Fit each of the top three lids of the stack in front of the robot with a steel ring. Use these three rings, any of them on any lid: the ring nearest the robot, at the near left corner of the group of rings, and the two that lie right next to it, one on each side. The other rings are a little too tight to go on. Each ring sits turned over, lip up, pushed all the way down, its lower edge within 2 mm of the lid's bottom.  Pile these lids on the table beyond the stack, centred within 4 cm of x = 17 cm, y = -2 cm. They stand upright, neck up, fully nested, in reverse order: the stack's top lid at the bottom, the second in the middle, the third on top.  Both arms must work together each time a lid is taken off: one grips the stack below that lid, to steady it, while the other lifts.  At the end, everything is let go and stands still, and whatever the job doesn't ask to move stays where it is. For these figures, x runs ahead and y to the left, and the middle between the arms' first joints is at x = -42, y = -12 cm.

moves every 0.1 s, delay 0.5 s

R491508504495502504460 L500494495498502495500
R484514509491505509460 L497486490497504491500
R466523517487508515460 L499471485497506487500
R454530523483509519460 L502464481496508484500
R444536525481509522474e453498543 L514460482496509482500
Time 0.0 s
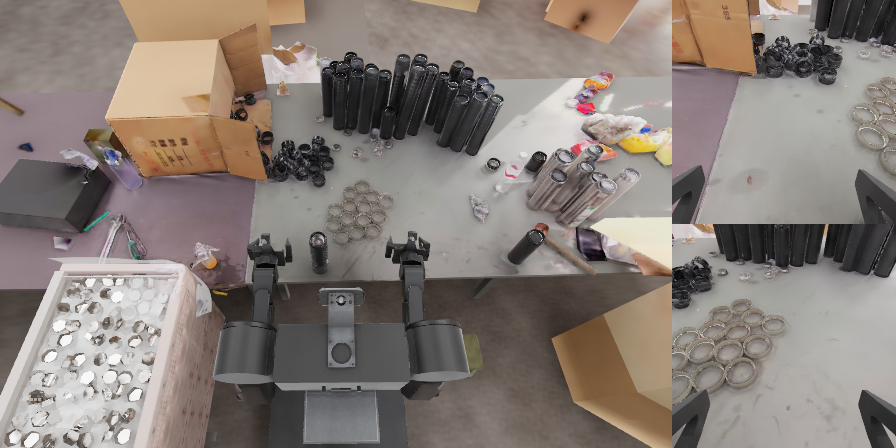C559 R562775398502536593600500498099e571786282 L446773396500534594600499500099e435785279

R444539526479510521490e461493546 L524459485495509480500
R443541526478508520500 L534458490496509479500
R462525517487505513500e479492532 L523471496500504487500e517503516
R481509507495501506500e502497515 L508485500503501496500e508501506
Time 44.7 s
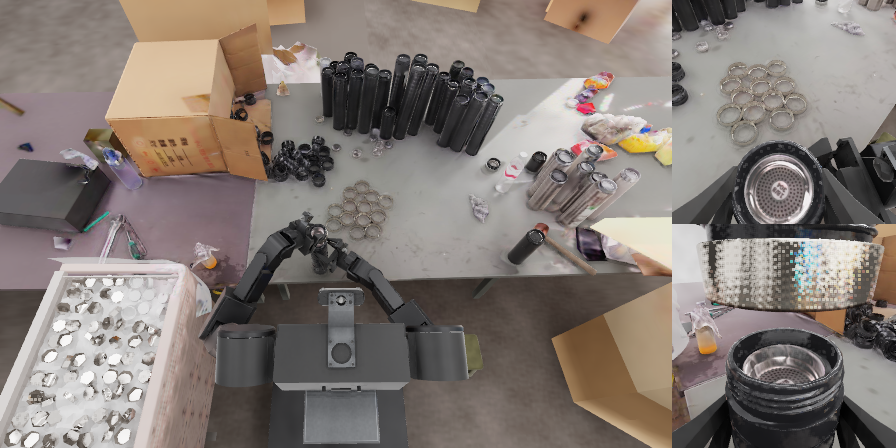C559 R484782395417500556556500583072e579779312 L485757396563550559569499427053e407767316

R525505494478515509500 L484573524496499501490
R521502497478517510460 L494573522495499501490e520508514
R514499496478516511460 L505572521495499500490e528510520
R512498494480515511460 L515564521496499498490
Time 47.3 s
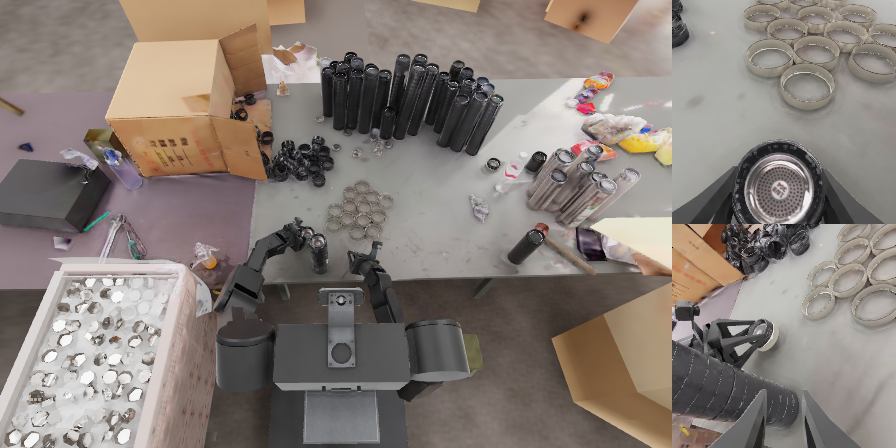C559 R515793393453542578577563512023e566786286 L474817428564550559568500427053e418762334

R483532545480511506500 L502503499
R482533543479512507500 L502503499
R482534537479511507500e483468559 L502503499
R484535532479511507500e490464558 L502503498
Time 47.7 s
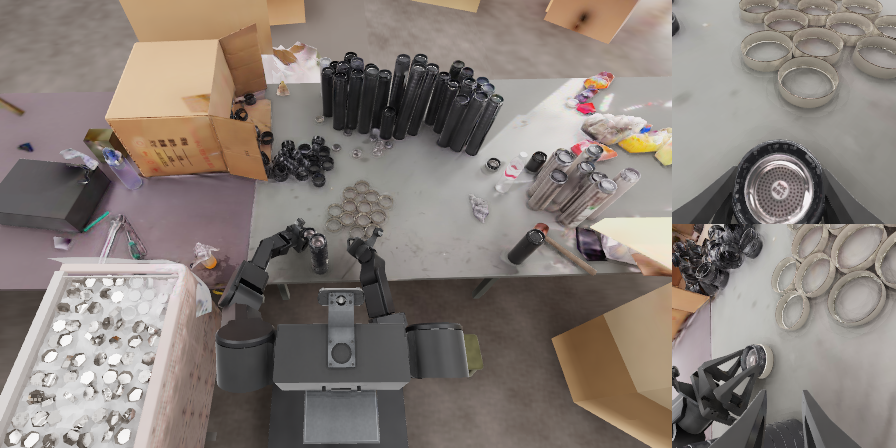C559 R516799410463557573567571479023e554785303 L475821429564550559568499427053e421761338

R491530521483508503500 L501503498
R490525510485506503500 L502502498
R491516502491503502500 L501502498
R495511497495500501500 L501502498
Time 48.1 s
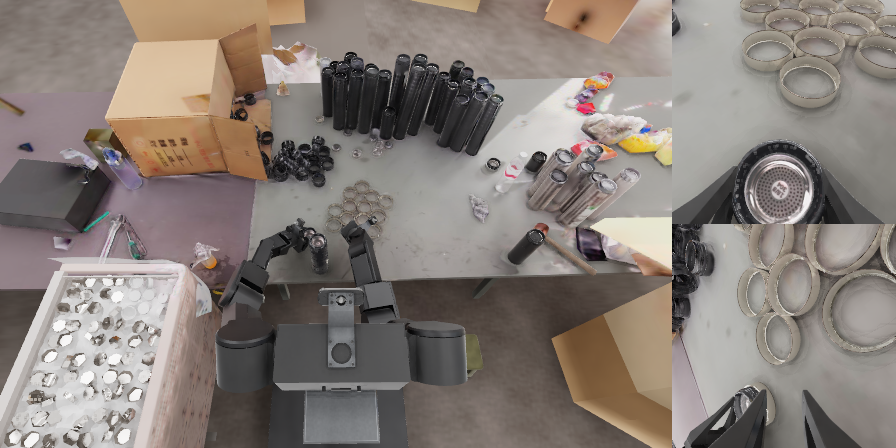C559 R510809427469571563553568449023e545777325 L475821430564550559568499427053e421760338

R500504499
hold
hold
R502500501
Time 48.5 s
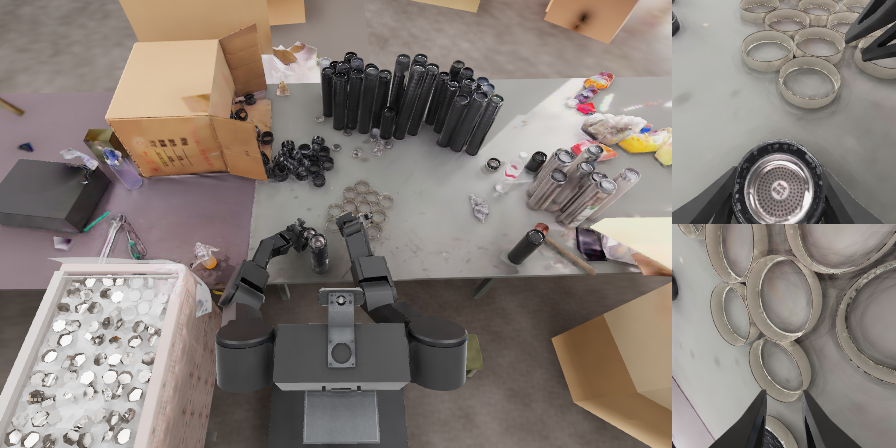C559 R506818436471580552542559432023e541766341 L475821430564550559568500427053e421760338

R502501501
R502500502
R502499502
R502497503
R501498502
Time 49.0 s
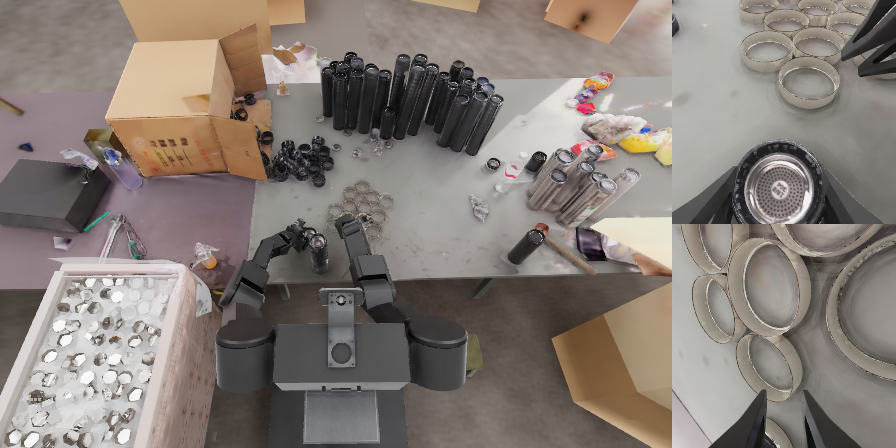C559 R505820435471582550542558430023e540765342 L475821430564550559568500427053e421760338

hold
hold
hold
R498505500 L500499500
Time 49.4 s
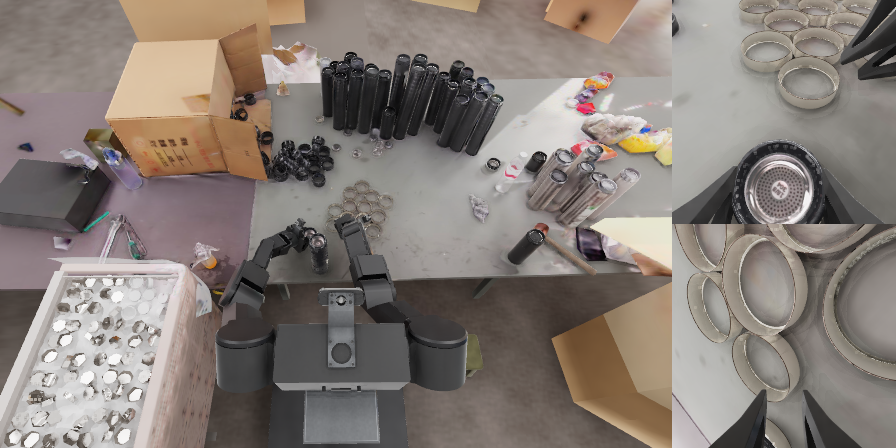C559 R505820435471582549542557430023e540765342 L475821430564550559568500427053e422760338

R494510500 L500497500
R495512500 L500497500500500500534
R497512500 L499499500500500500534
R498510501 L498499500500500500530
R499509501e507493509 L498498501501500500509
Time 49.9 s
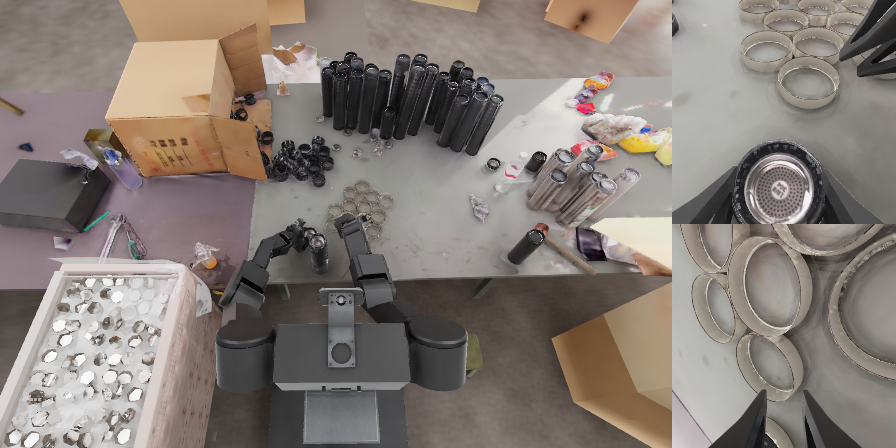C559 R505820435471582550542558430023e540765342 L475821430564550559568500427053e422760338

R499507500499500499492e508493509 L498498501
R506508501500499496492 L498498501
R510508502 L499498501
R509507501
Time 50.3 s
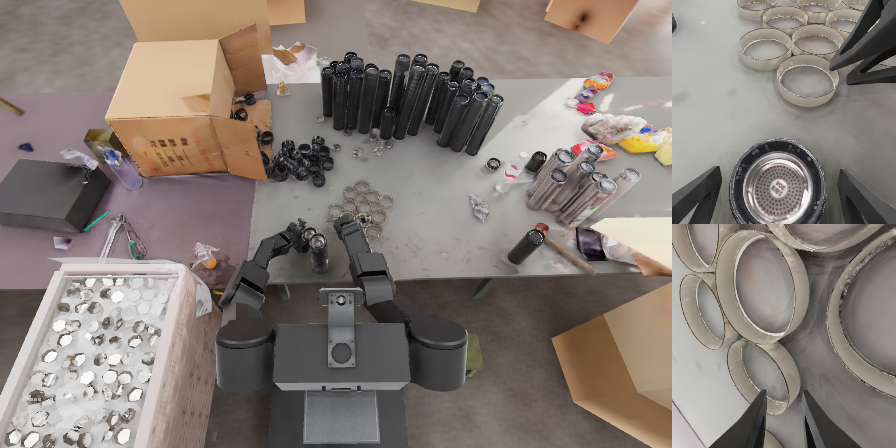C559 R504824436471582550542558430023e540763344 L475821429563551558568500426080e422760338

R506506500500500499495
R506505501500500499495
R506503501500500499487
R507503500499500499490
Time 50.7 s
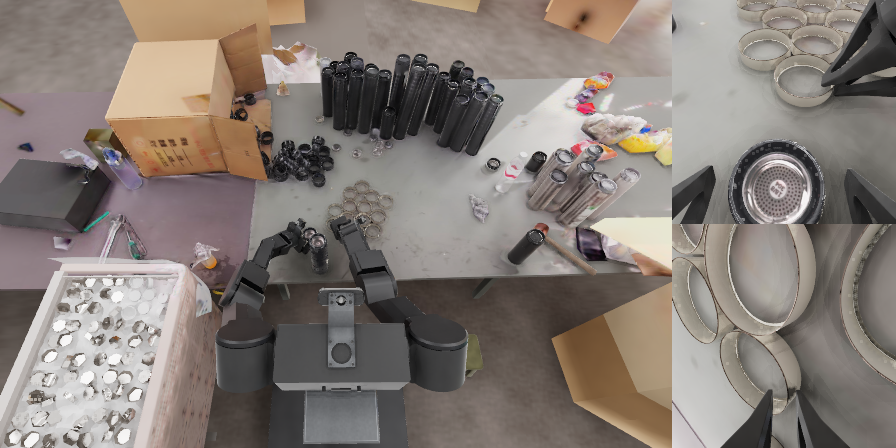C559 R501826436470581550541558430015e541761346 L476821429563551558568500426085e422760338

R507503500
R507502501
R507502500
R506503500
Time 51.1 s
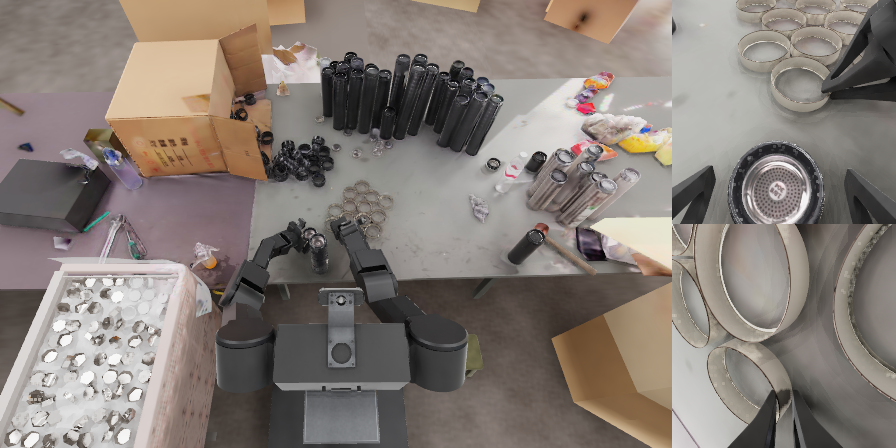C559 R501827436470581550542558430006e541761347 L476821429564551558568500426085e422760338

R503502500
R503502499
R501502498
R501502499
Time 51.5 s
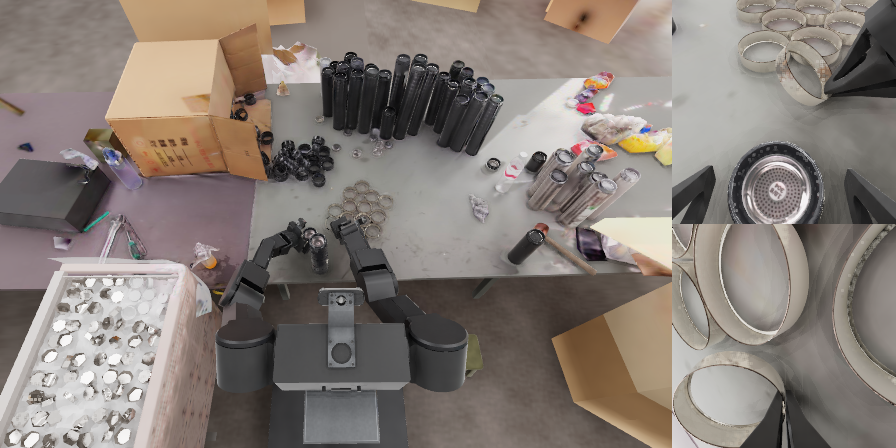C559 R502827437470582549542558430002e542760348 L476821429564551558567500426085e422760338

hold
hold
R501502499
R501502498
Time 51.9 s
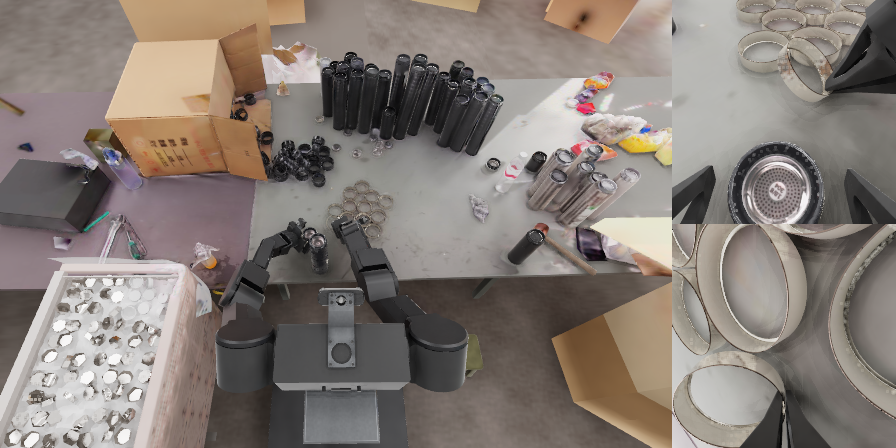C559 R503827437470582550542558430002e542760348 L476821429564550558567500426085e422760338

R501502499
hold
hold
R500501498
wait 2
R500495501 L500498500
R500492501 L499495500
R499486501 L500489500
R497479502 L500484500
R500461498509498499499 L497473502
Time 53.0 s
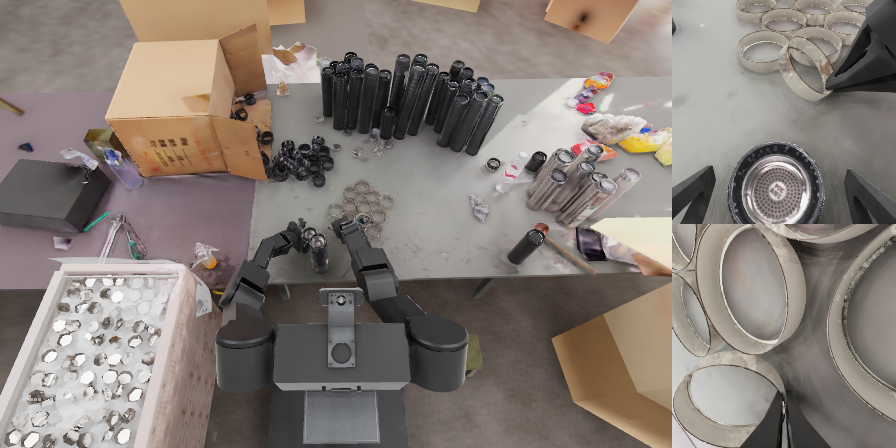C559 R503827437470582550542558430002e542760348 L476821429564550558567500426085e422761338

R504448491514496499499 L495466503
R506442483524494500499e526539452 L488458497
R510437479532491499499e537538447 L481454490
R511434473536488498499 L476448480501499497500
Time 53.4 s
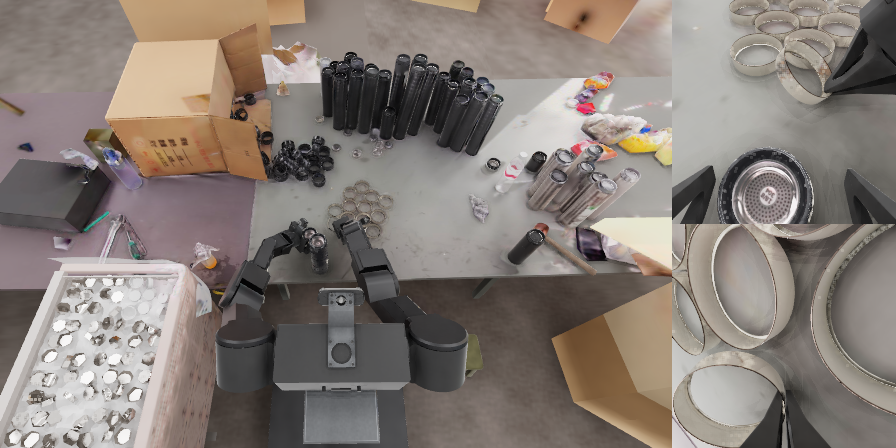C559 R504826435471584547541555427002e543762346 L478819429564551557566500425085e421761337

R507434467538488498499 L477441474499499495500
R502438465537488498499 L487434468496498490500
R503445467534489498499e538512457 L493432464493496485500
R505450471532489498499e538505466 L501434459490495481500
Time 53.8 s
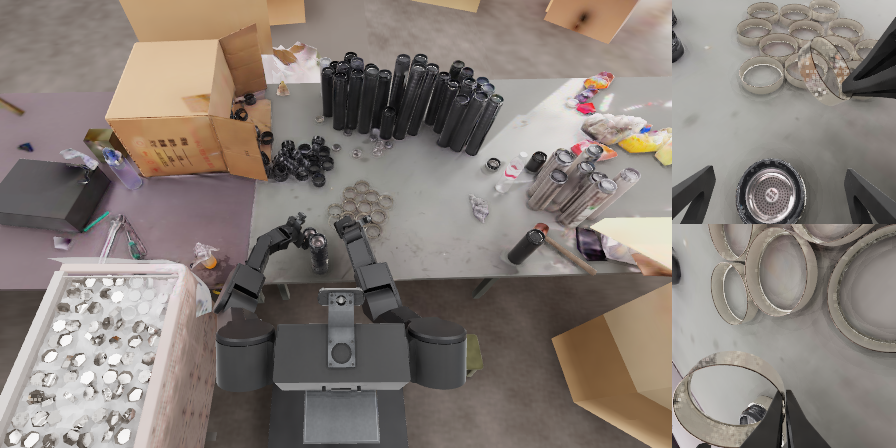C559 R506813430469576557546565439002e547772334 L475807427564552557567499426085e416762332

R505453471531489498499 L505437456487495478500
R502459470530490498499 L514440458486494476515e513520470
R500461470529489498499 L520442460485494475515e524524475
R500463474529489497499 L535447463485494472509
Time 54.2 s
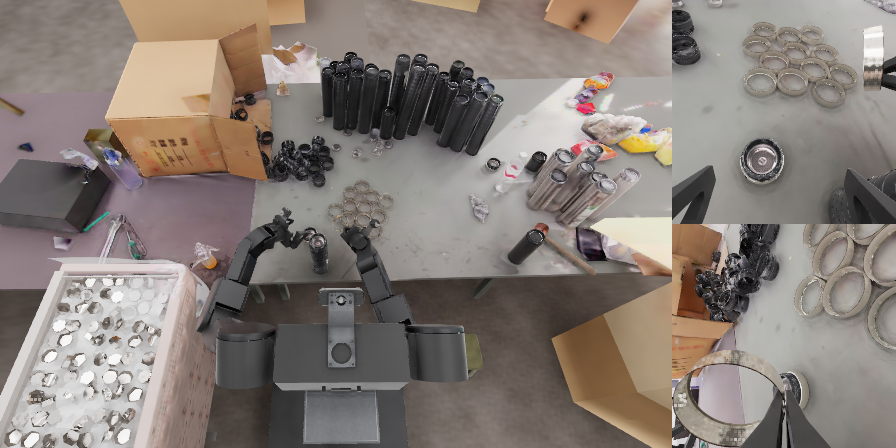C559 R511793419460543581554582483002e563782313 L468786416567550555569484430085e406764319

R500463476530490497499 L542453467485494473500
R495469481527490497499 L553464476485495473500
R493474487524491497499 L561472485486495474500
R491482498516494498499e501496515 L565488500490498481500
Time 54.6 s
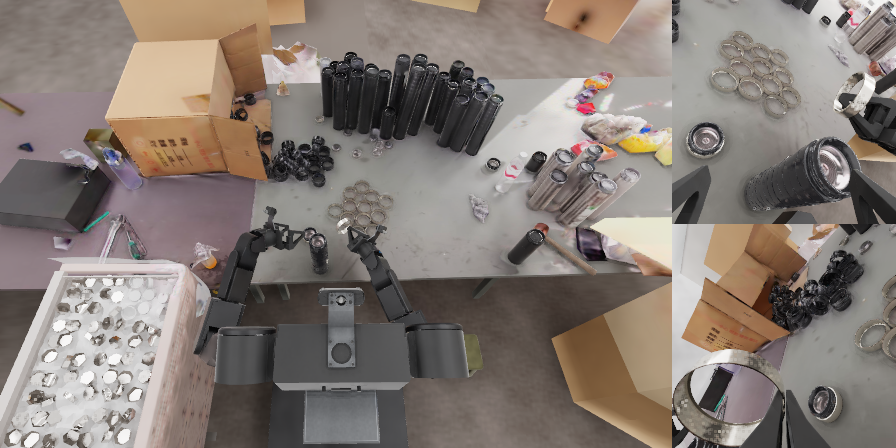C559 R513775409447505585555578529002e577782302 L468765400575541552566446448095e406770306

R490482507510497498499e494498518 L565502510495501490500
R491487505506498500499 L547511515497501496500
R493491502503499501499 L532513517
R494495501 L515509511
